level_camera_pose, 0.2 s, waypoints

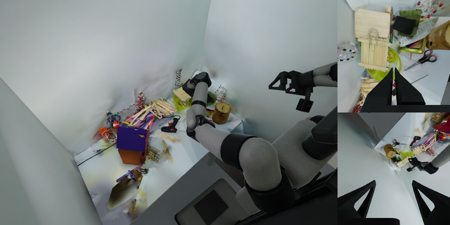R 450 517 535, -34 82 45, -94 -34 -9, 89. L 146 791 762, 11 95 31, 71 14 -69, 4. Camera 955, 1 78 62, 100 -1 0
R612629384466582545406466491089 L536698441511595531571514431004

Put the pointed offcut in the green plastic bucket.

L535700440512594530568514428000
